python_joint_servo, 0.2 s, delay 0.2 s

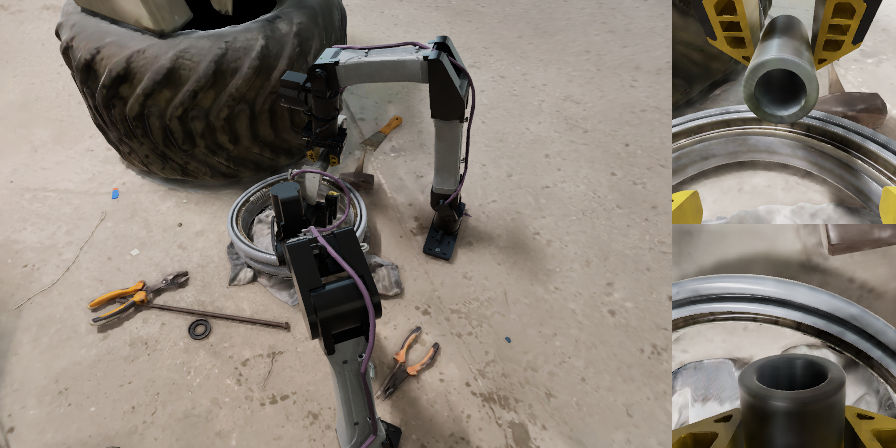R joints 3 100 87 -75 0 86, 324 -279 145, 3 1 -100, -99 -13 -3, 34. L joints -49 119 69 31 31 8, 305 -174 132, 16 -95 -28, -99 -17 2, 72. Camera 8 420 799, 25 -60 -76, -92 -38 0
right.servo_j([0.061, 1.745, 1.518, -1.314, -0.006, 1.501])
right.gripper.move(0.034)
left.servo_j([-0.853, 2.080, 1.210, 0.548, 0.538, 0.147])
left.gripper.move(0.072)

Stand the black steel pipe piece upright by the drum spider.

right.gripper.move(0.000)
left.servo_j([-0.840, 2.086, 1.237, 0.602, 0.586, 0.165])
left.gripper.move(0.073)
